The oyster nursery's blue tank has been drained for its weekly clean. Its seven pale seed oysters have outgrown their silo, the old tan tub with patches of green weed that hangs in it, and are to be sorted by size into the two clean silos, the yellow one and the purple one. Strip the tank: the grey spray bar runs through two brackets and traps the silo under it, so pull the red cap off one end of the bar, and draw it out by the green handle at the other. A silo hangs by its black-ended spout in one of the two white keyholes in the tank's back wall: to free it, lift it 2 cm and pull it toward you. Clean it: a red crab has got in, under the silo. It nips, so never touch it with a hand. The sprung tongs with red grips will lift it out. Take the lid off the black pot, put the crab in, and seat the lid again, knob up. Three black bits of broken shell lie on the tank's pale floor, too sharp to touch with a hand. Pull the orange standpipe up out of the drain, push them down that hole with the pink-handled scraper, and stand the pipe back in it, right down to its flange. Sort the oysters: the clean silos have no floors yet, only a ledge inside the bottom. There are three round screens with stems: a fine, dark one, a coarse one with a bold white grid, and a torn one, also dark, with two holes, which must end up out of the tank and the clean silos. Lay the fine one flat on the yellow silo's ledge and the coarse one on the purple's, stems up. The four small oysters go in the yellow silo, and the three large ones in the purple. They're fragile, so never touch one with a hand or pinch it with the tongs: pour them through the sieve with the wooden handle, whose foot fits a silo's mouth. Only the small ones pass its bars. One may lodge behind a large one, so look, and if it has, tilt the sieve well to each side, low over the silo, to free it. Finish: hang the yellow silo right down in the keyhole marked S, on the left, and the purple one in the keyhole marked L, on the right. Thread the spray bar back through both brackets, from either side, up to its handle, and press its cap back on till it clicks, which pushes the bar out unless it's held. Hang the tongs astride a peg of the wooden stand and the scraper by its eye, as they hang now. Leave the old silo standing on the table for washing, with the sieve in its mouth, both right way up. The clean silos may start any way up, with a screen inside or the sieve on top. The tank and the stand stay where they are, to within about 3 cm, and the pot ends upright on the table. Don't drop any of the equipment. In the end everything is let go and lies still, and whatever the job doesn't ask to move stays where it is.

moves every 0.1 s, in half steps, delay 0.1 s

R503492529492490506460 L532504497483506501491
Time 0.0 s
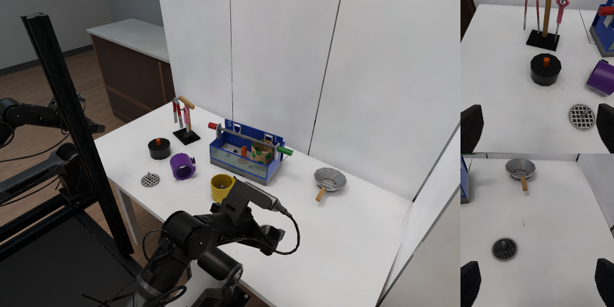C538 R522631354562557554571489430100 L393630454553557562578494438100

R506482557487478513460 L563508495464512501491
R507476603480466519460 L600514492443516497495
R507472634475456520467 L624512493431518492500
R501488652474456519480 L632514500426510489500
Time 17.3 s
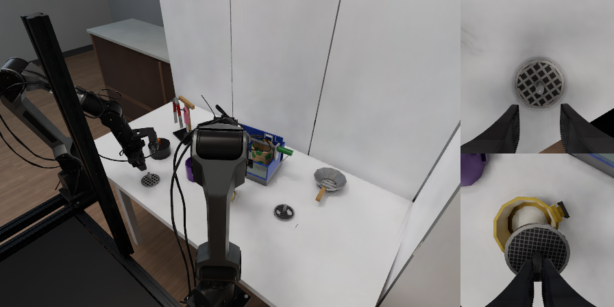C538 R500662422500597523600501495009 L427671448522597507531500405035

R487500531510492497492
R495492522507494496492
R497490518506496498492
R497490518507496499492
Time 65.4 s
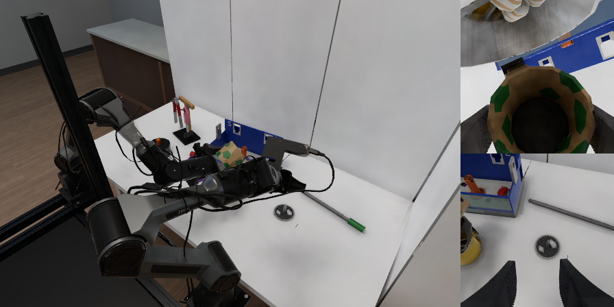C538 R533630388529567569592500461038 L503651433568531566443466575078

hold
L504494499513510513490
L508488501526518525490
L513482497545532538490
L515476496555540545490
L516480492561544546490
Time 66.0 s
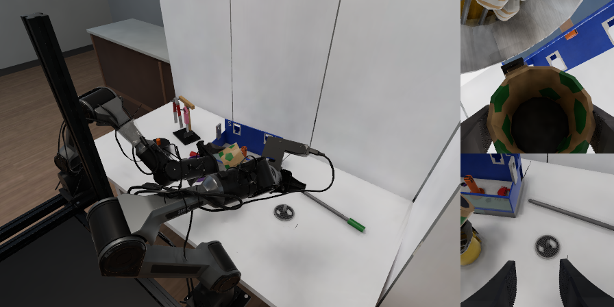C538 R533630388529567569592500461038 L505650431572531562458448575078

L515486490564546546490
L514494486565548545490
L514496486565550545490
L514496483567550543490
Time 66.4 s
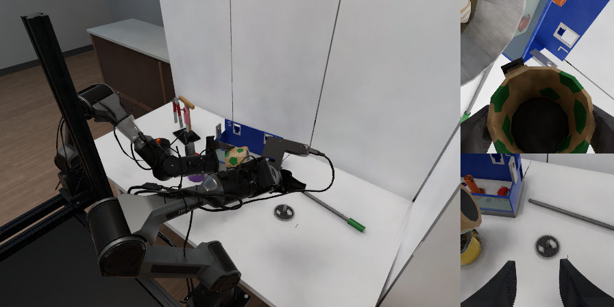C538 R533630388529567569592500461038 L508648428580531552493420559078

L513494481569550539490
L509494480571552535490
L506494476571552529490
L507494474573554525490
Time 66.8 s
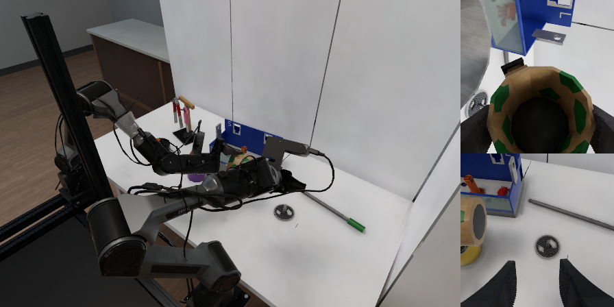C538 R533630388529567569592500461038 L510649424587532538524406524078

L505494472573554523490
L505492472573554520490
L504492473573554520490
L494488477573552520490
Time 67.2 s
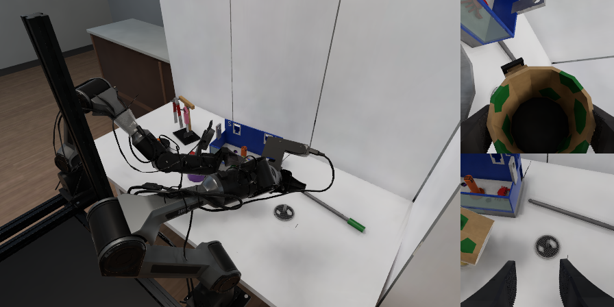C538 R533630388529567569592500461038 L512649418593532519537411472078

L482484478572552518490
R481528508490498510500 L434468495567548515490
R462554516481494521500 L393454508560542513490
R433586529466492528500 L363444523552536509490
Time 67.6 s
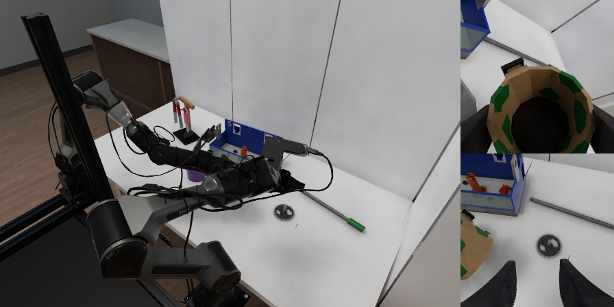C538 R530632389525570567593502463038 L503645415592538504530433433078

R416610536456490529500 L352440529546530506490
R396608547459486516500 L348464532549532509490
R387596555467482501500 L343490533551536512490
R381572557484478493500 L362550531555538519490
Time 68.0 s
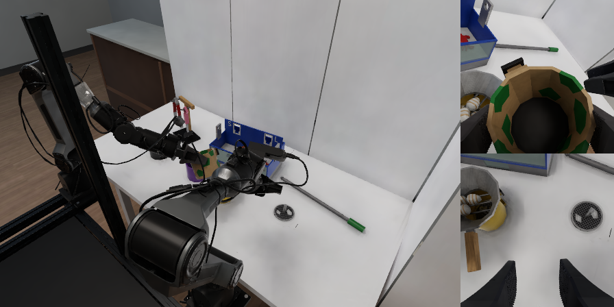C538 R516646395511585552595506471038 L482637418591541496518451415078

R378554554497476490500 L381596526556540524490
R398536540503478495500 L410634517553538526490
R419524528506482498500 L428650513550536526490
R455514514504490499500 L452638511539528519490
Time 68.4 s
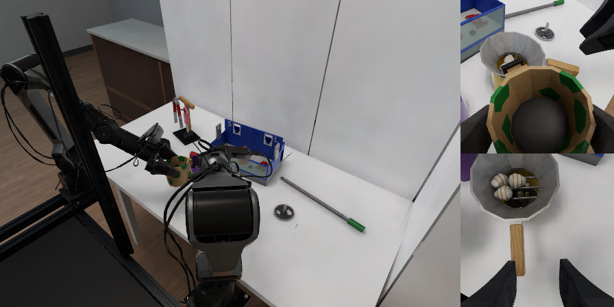C538 R497655403508587549599501483038 L461656422581558490499485401078

R477512506 L468622511530522514490
R490510500 L484588508517512504490
R494510499 L495564507507504499490
R494510499 L501544507
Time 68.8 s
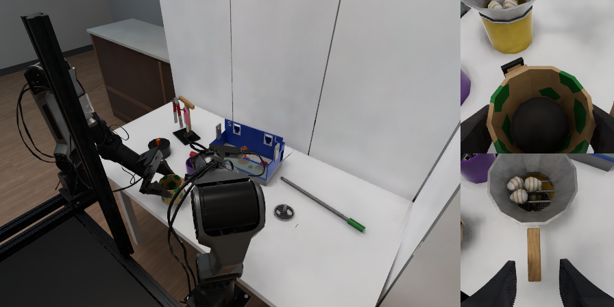C538 R495656404508586550599500484038 L456673423575566490488498401078

R494510499 L504536507501496494490
R496508498 L501522507499496496490
R497504500 L499510508499496496490
L498500507
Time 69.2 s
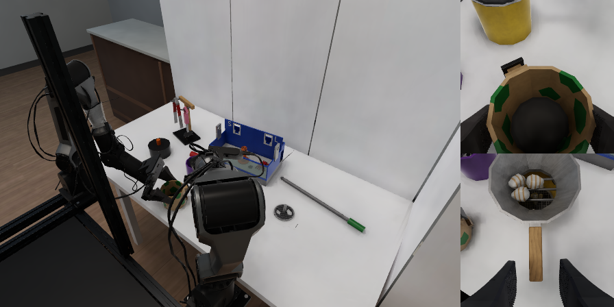C538 R494657404507586550599500486038 L457679422575565490487499401078

L496500508
L496500508
L496500508
L496500508
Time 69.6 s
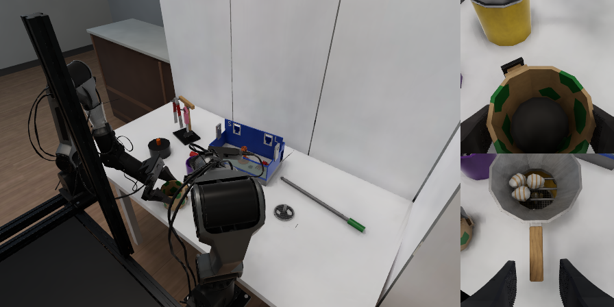C538 R494657404507586550599500486038 L457679423576564489487499401078

L498500507
L498500504
hold
hold
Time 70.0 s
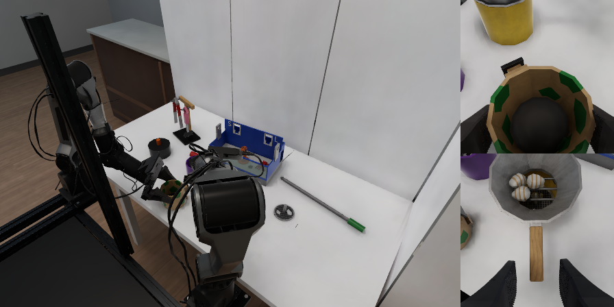C538 R494657404507586550599500486038 L456679423576564490488499401078

L501500502500498500521
L501500502500498500521
L500500500500500500518
hold
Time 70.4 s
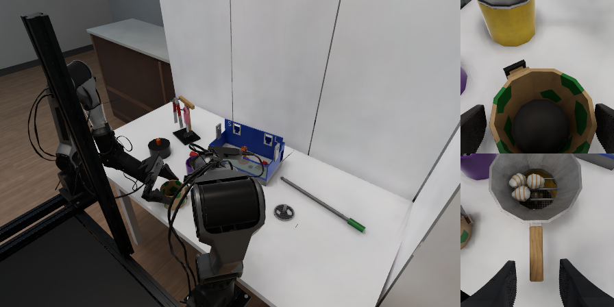C538 R494657404507586550599500486038 L457678424577563491489499401096

L497504500
L499504498
L499504498
R502518506 L472482500
R503536513 L447462502
R502552519 L444446517498496501500
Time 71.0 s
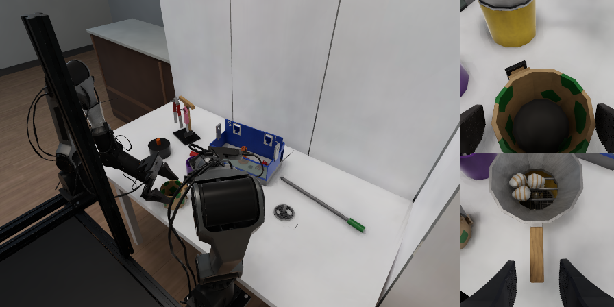C538 R494659405507587550599500487038 L454675424578562490489498401097

R503556523 L455442530497492500500
R506546523 L501440567494482492500
R505538522 L542440598494474487500
R506522513 L556442625494472484500
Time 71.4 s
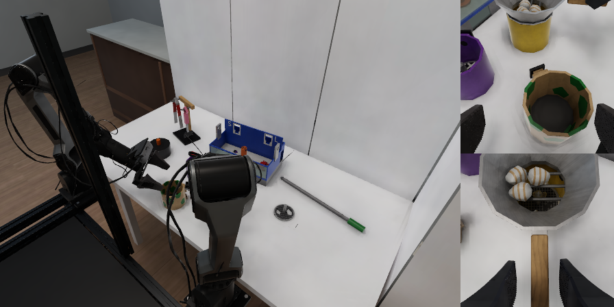C538 R494667408507587549599499487038 L451667431580560495497496400097

R505510506 L556438640496472483500
R506504501 L530448652500472490500
R507502499 L509458656501474494500
R506502498 L481470656504472502500
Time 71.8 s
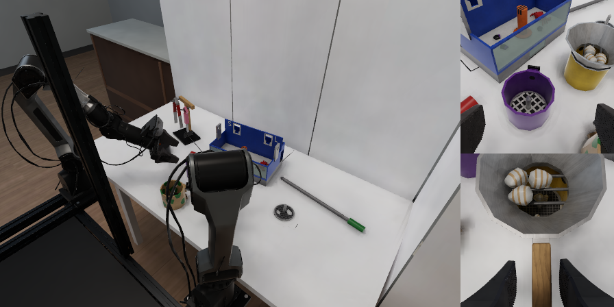C538 R494669409507586550599500487038 L459657455584553509515493401097

R506502498 L461478657505472506500
R506502498 L446484654505470509500
R504500499 L436488654503470510500
L436490654503468510500
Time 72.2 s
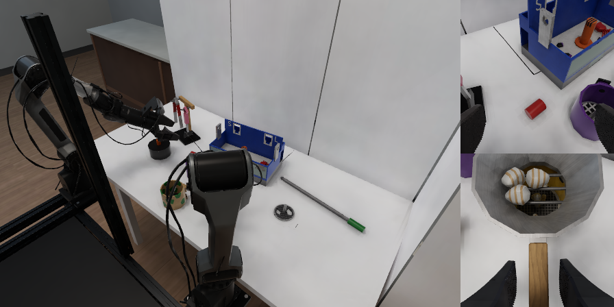C538 R494669409507586550599500486038 L452654482580554526533496406097

L438490655502468509500
L450490653502466506500
L456494651501466504500
L470498624503472503500
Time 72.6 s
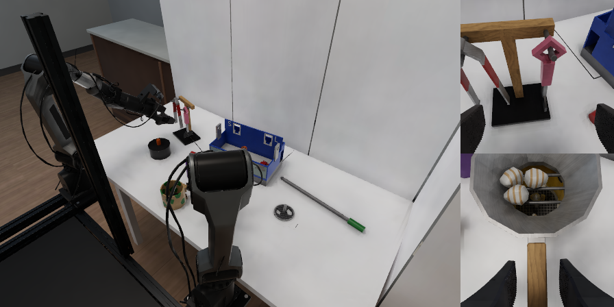C538 R494669409507586550599500486038 L442652510571557542552498415097

L476500600503476503500
L486500558503486503500
L490498532501492502500
L493498516
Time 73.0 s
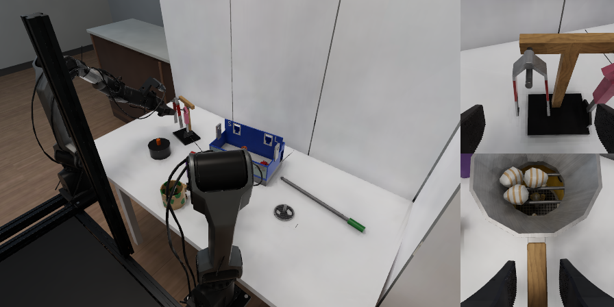C538 R494669409507586550599500486038 L440653520567558547558499419097

L495498512
L498496510
L496496508
L496496508
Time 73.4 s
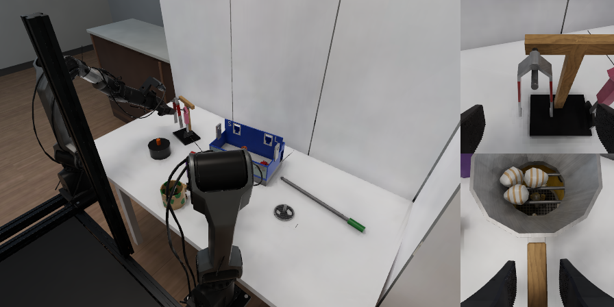C538 R494669409507586550599500486038 L440653521566558548559499419097

L497498505
L497500503
hold
hold
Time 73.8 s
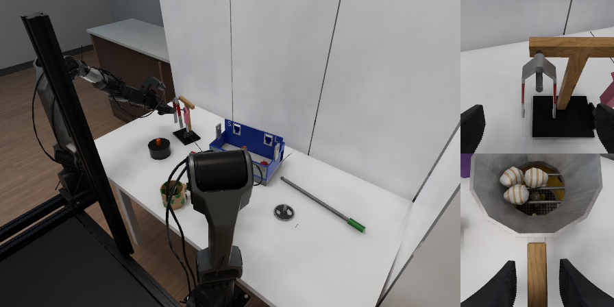C538 R494669409507586550599500486038 L439652522566558549560499420097

hold
R500500500500500500462 L500500500500500500460
R500500500500500500462 L500500500500500500460
R500500500500500500477 L500500500500500500470
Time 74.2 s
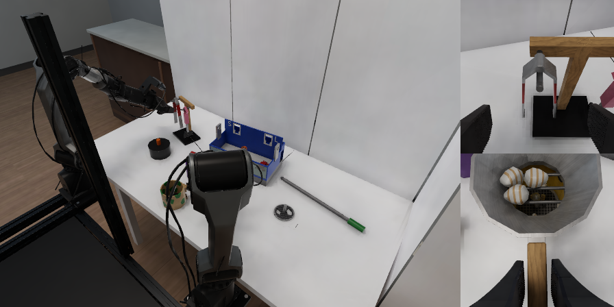C538 R494669409507586550599500486019 L439652522566558549560499420075

R500500500500500500486 L500500500500500500489
R500500500500500500486
R500500500500500500486
hold
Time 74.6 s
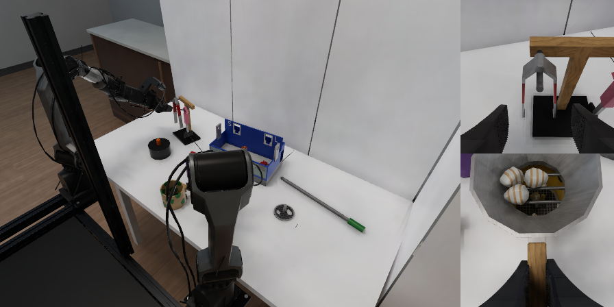C538 R494669409507586550599500486015 L439652522566558549560499420055

hold
R499482511506500501490
R498462523513500503490
R494442534514498501490
R491424546515498503490
R477428579506490498490
R463442606496482493490
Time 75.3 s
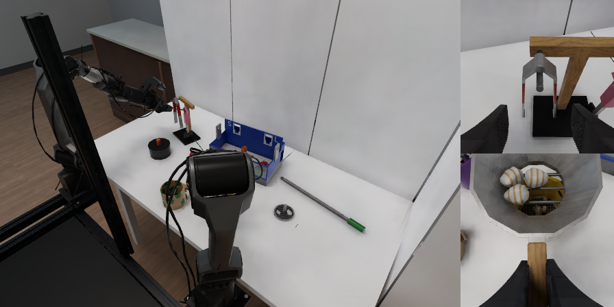C538 R494663413507585552599501486015 L439652522566558549560499420055

R464466592486470483490
R470486564477460475490
R484500518475462476490
R495506488475468479490
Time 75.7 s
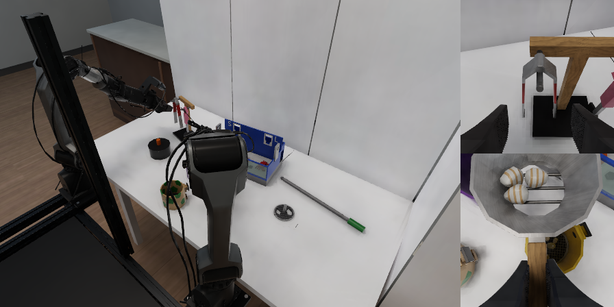C538 R490659425507589545600491501015 L439652522566558549560499420055

R497502487487482487490
R495496497495490494490
R492490509
R492488512506498501490
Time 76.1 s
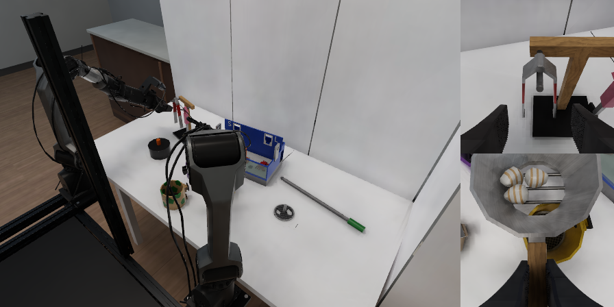C538 R491661422509593536598485512015 L439652522566558549560499420055

R493486514506498501490
R493486514506498501490
R493488514
R495492509
R498496504
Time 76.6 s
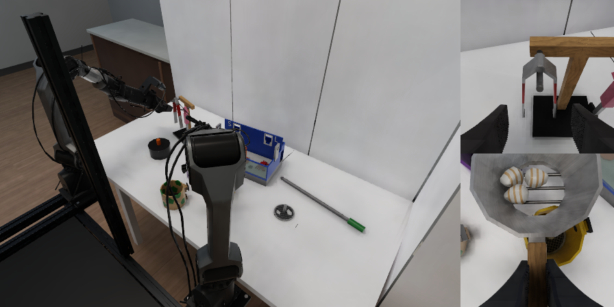C538 R490660423509592537598485513015 L439652522566558549560499420055

hold
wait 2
R505494509496492493490
R510490515492484484490
R515486521488476476490
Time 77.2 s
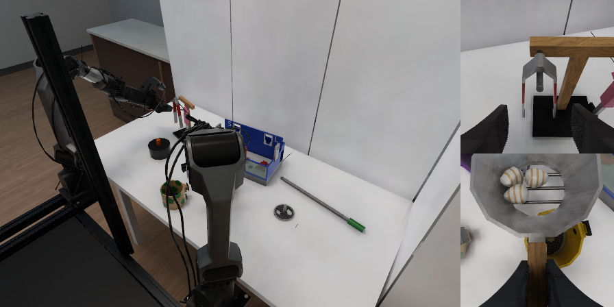C538 R490659424510592538598484515015 L439652522566558549560499420055

R518488519484474472490
R520488517480474470490
R520488517480474470490
R517490517482472468490
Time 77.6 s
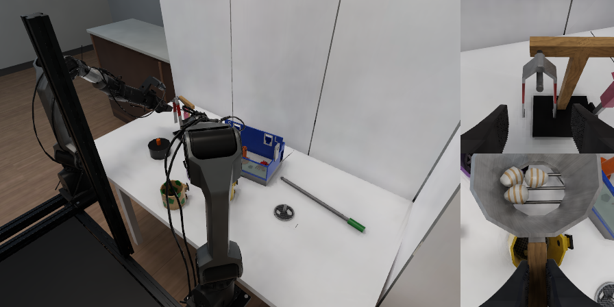C538 R492656429518593533591472530015 L439652522566558549560499420055

R516490516482472468490
R513490515483474467490
R513488515485474466490
R511488517488474466490
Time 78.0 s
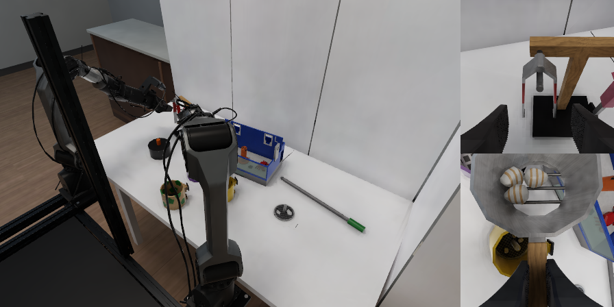C538 R494654434529591529578460548015 L439652522566558549560499420055

R510488518488476466490
R508488516489476465490
R506488516489476465490
R504488515492476465490
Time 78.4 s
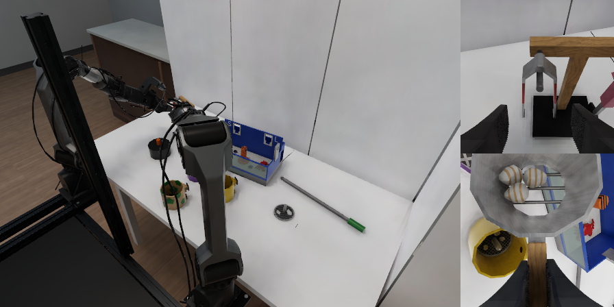C538 R494652438539587531564451559015 L439652522566558549560499420055

R503488513493476464490
R500486513495476463490
R500484513496476464490
R499484511498478463490
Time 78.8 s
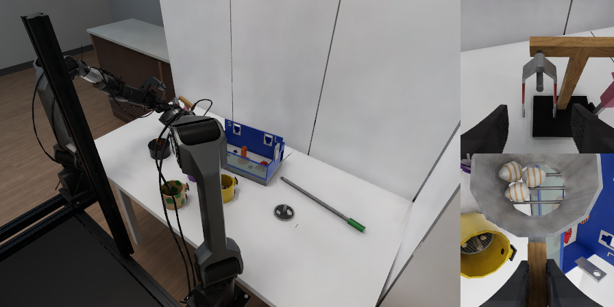C538 R492650442548580536544442569015 L439652522566558549560499420055

R499484511499478464490
R496486508501478463490
R495488507501478463490
R496492501502478462490
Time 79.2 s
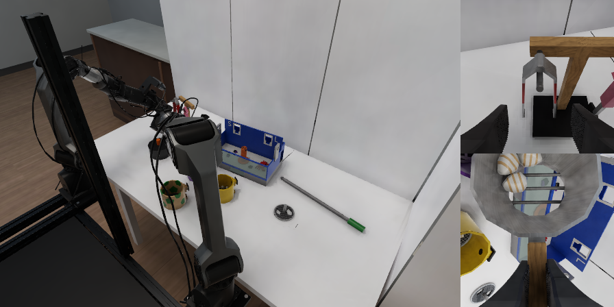C538 R489647446555569547520435573015 L439652522566558549560499420055

R497494497504478461490
R499494496505480462490
R496492495508480462490
R493492495509482464490
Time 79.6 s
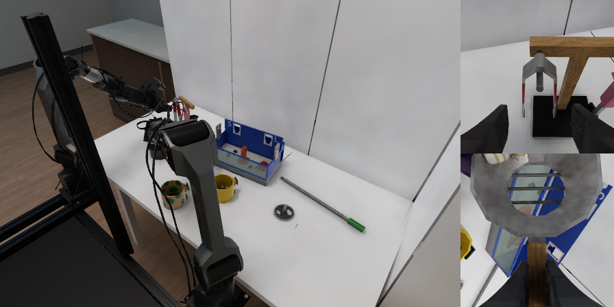C538 R486646447558559557498432573015 L439652522566558549560499420055

R494494492512482464490
R496494493512482467490
R500494490512484467490
R508494491509492477490
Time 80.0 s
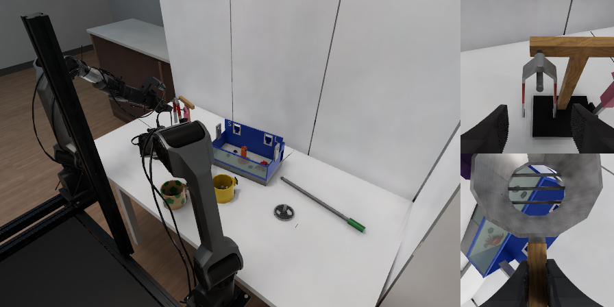C538 R483645447557546568477430567015 L439652522566558549560499420055

R512494490506500485490
R518496490504506492490
R518498490502508493490
R520498489502508493490
